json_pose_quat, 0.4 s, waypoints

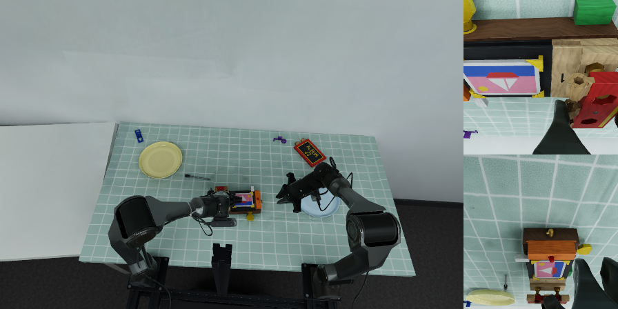R 251 -152 103, -6 49 -87, -99 -11 1, 15. L 253 65 84, 50 1 -87, -3 100 -1, 48. Camera -141 30 1025, 53 1 -85, 6 -100 3
{"right": {"position": [0.251, -0.152, 0.103], "rotation": [0.166, -0.720, 0.646, 0.194], "gripper": 0.015}, "left": {"position": [0.253, 0.065, 0.084], "rotation": [0.258, -0.014, 0.966, 0.001], "gripper": 0.048}}

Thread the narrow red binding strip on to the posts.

{"right": {"position": [0.250, -0.152, 0.103], "rotation": [0.171, -0.720, 0.645, 0.191], "gripper": 0.016}, "left": {"position": [0.253, 0.065, 0.074], "rotation": [0.258, -0.016, 0.966, -0.003], "gripper": 0.036}}
